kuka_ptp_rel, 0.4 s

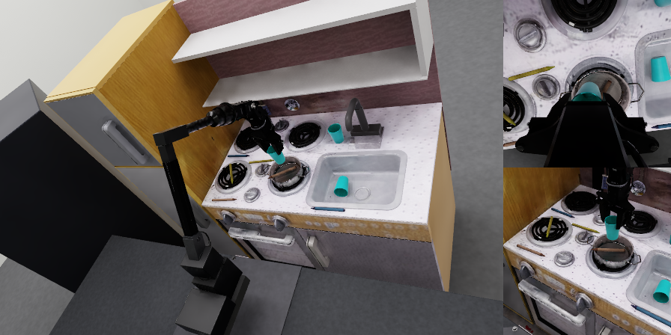R joints 2 30 -1 3 58 10, 392 20 99, 2 1 -100, -17 -99 -1, 38. Camera -199 -510 749, 52 57 -64, 36 -82 -44

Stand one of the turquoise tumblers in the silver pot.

PTP_REL {A1 0.02, A2 -0.17, A3 -0.31, A4 -0.02, A5 0.65, A6 0.06}
GRIP(32.1)
